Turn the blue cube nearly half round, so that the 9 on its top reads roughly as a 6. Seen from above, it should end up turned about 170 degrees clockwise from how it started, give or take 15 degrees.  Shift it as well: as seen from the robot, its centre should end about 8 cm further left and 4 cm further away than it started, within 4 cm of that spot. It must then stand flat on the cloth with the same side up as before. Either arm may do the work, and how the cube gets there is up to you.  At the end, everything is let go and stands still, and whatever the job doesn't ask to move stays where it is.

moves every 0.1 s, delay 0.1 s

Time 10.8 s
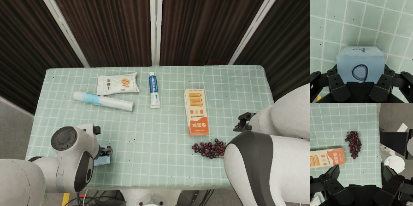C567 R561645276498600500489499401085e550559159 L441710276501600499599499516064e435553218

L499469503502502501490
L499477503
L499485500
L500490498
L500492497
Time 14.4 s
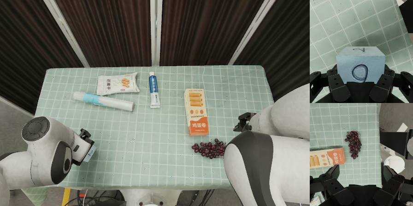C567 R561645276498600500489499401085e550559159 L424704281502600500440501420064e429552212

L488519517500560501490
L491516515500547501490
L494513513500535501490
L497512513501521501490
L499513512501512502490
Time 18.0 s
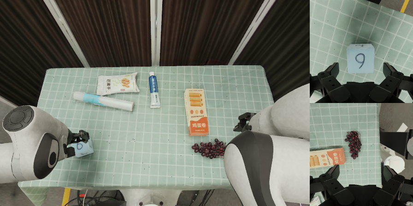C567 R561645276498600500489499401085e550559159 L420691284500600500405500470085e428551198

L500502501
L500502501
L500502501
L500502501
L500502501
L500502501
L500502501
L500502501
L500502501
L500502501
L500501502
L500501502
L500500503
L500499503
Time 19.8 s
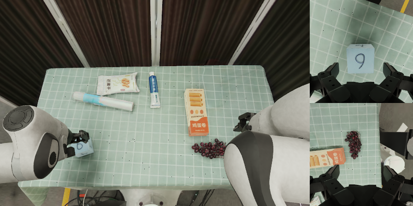C567 R561645276498600500489499401085e550559159 L420691285500600500405500470085e428551198

done
